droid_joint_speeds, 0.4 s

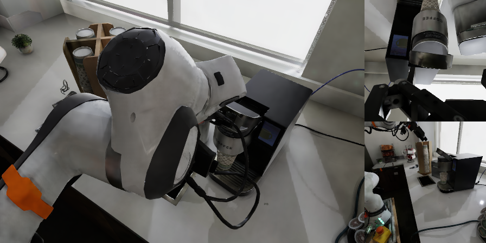R joints -20 -40 25 -127 9 128 10, 497 82 478, 61 -10 -78, 14 99 -1, 88. Camera 139 -6 866, 61 27 -75, 41 -91 0

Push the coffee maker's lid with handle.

[0.00, 0.00, 0.00, 0.00, 0.00, 0.00, 0.00, 0.00]
